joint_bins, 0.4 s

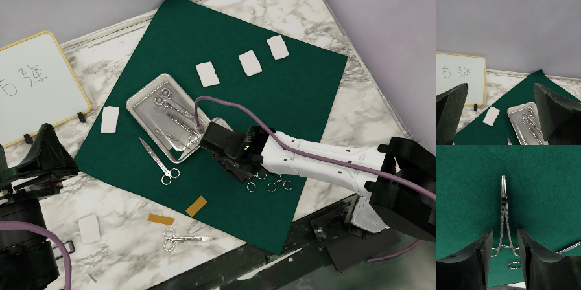R joints 41 101 60 -40 3 16, 228 -109 17, 15 6 -99, 41 -91 1, 34. L joints -19 56 50 13 -14 -12, 358 222 372, 99 -8 12, -10 -97 24, 88. Camera 155 -2 774, 21 -9 -97, -40 -91 0

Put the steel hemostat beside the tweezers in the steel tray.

128 128 129 126 128 128 0 128 128 128 128 128 128 255
